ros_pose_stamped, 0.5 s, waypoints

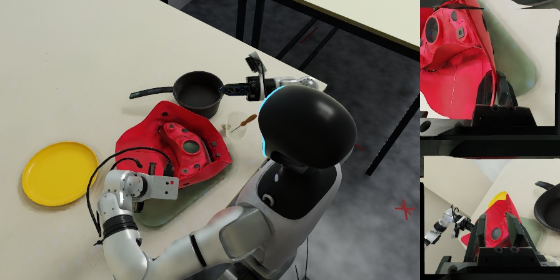R 307 -133 203, 65 76 -1, 54 -47 -69, 32. L 252 131 85, 3 -52 -86, -60 67 -43, 7. Camera -139 338 893, 42 -40 -81, -69 -73 0
right_pose: {position: {x: 0.3072, y: -0.1328, z: 0.2028}, orientation: {x: -0.709, y: -0.035, z: -0.483, w: 0.513}}
right_gripper: {position: 0.0319}
left_pose: {position: {x: 0.2523, y: 0.1309, z: 0.0850}, orientation: {x: 0.311, y: -0.912, z: 0.260, w: 0.070}}
left_gripper: {position: 0.0075}

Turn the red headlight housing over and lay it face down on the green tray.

right_pose: {position: {x: 0.3074, y: -0.1333, z: 0.2028}, orientation: {x: -0.710, y: -0.035, z: -0.483, w: 0.510}}
right_gripper: {position: 0.0323}
left_pose: {position: {x: 0.2555, y: 0.1357, z: 0.0855}, orientation: {x: 0.316, y: -0.910, z: 0.260, w: 0.065}}
left_gripper: {position: 0.0000}
